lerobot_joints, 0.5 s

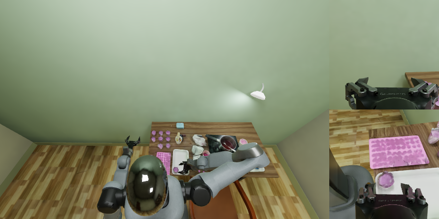R joints -124 -27 29 128 50 -1 -3, 234 -176 79, 15 55 -82, 96 -26 0, 61. L joints 85 -77 -34 -115 -12 26 5, 543 228 168, 95 -14 -29, -15 -99 -1, 102. Camera -98 -64 1289, 65 -2 -76, -6 -100 -3
{"right_j1.pos": -123.7, "right_j2.pos": -26.7, "right_j3.pos": 28.8, "right_j4.pos": 128.3, "right_j5.pos": 49.8, "right_j6.pos": -1.1, "right_j7.pos": -2.5, "right_grip.pos": 60, "left_j1.pos": 84.7, "left_j2.pos": -76.8, "left_j3.pos": -34.0, "left_j4.pos": -115.1, "left_j5.pos": -11.8, "left_j6.pos": 26.1, "left_j7.pos": 4.7, "left_grip.pos": 100}

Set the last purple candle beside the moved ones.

{"right_j1.pos": -138.5, "right_j2.pos": -30.4, "right_j3.pos": 40.2, "right_j4.pos": 125.4, "right_j5.pos": 51.3, "right_j6.pos": -1.5, "right_j7.pos": 2.9, "right_grip.pos": 60, "left_j1.pos": 84.7, "left_j2.pos": -76.8, "left_j3.pos": -34.0, "left_j4.pos": -115.1, "left_j5.pos": -11.8, "left_j6.pos": 26.1, "left_j7.pos": 4.7, "left_grip.pos": 100}
